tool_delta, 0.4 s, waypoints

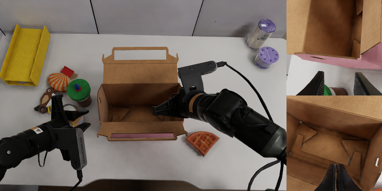R 82 615 255, -32 84 43, 93 19 31, 0. L -149 635 212, 54 63 56, 11 60 -79, 29. Camera 863, 1 91 40, 100 -1 0

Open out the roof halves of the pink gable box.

R472488493507491501500 L478453514503491472501
